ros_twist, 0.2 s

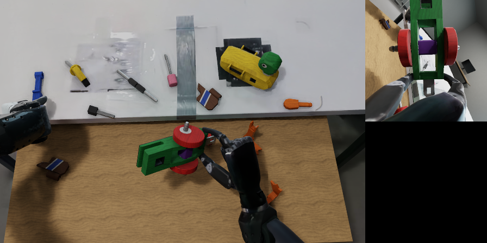R 444 -48 107, 54 82 -19, 56 -18 81, 51, tips 0 95 172, 1 163 187, -13 98 116, -31 103 119, -51 105 116. L 577 373 19, 85 -10 -51, -7 95 -30, 46, tips 36 84 176, 37 147 185, 37 94 119, 53 96 115, 70 102 111. Camera 126 -17 905, 42 2 -91, 4 -100 0

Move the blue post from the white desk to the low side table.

right_twist: {linear: {x: 0.000, y: 0.000, z: 0.000}, angular: {x: 0.00, y: 0.00, z: 0.00}}
right_gripper: {position: 0.002}
right_thumb: {thumb_x: 0.000, thumb_y: 0.000, thumb_z: 0.000}
right_index: {index_x: 0.000, index_y: 0.000, index_z: 0.000}
right_middle: {middle_x: 0.000, middle_y: 0.000, middle_z: 0.000}
right_ring: {ring_x: 0.000, ring_y: 0.000, ring_z: 0.000}
right_little: {little_x: 0.000, little_y: 0.000, little_z: 0.000}
left_twist: {linear: {x: 0.028, y: 0.000, z: -0.005}, angular: {x: 0.00, y: -0.02, z: 0.00}}
left_gripper: {position: 0.043}
left_thumb: {thumb_x: 0.000, thumb_y: 0.000, thumb_z: 0.000}
left_index: {index_x: 0.000, index_y: 0.000, index_z: 0.000}
left_middle: {middle_x: 0.000, middle_y: 0.000, middle_z: 0.000}
left_ring: {ring_x: 0.000, ring_y: 0.000, ring_z: 0.000}
left_little: {little_x: 0.000, little_y: 0.000, little_z: 0.000}
